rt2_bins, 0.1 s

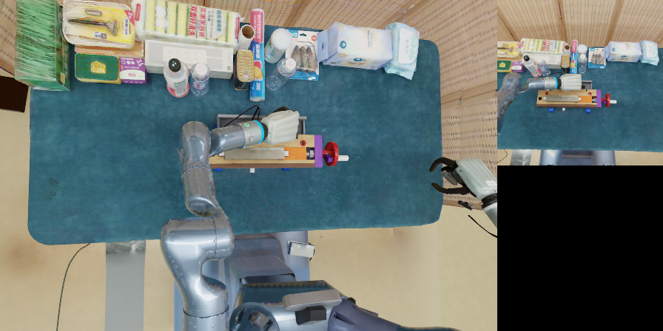R 345 -427 241, -7 57 -82, 99 10 -1, 31, tips -18 96 117, -36 120 140, -40 78 98, -55 78 85, -68 79 71. L 495 15 152, 24 -3 -97, -2 -100 3, 79, tips -3 82 135, 12 146 149, 17 79 86, 33 80 75, 51 81 71. Camera 352 246 948, 4 -20 -98, -1 -98 20

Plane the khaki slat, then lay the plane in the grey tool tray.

0 128 128 128 128 128 128 169 128 128 128 128 128 128 128 128 128 128 128 128 128 128 128 129 128 127 128 127 128 175 128 128 128 128 128 128 128 128 128 128 128 128 128 128 128
